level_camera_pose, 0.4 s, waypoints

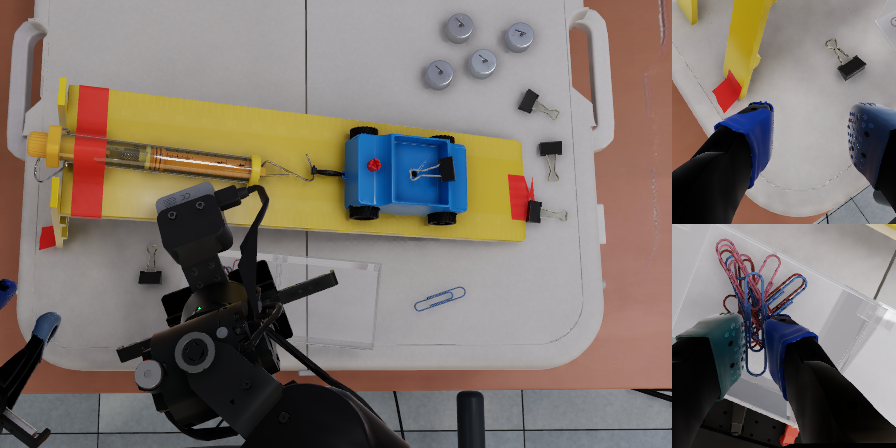R -99 593 34, -10 96 26, 94 0 34, 9. L -252 544 20, 42 68 61, 82 0 -57, 37. Camera 638, -2 99 16, 100 2 0
R475648258490596526594500534009 L437636255542568561582500443037

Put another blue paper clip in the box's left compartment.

R475649258490596526594501535006
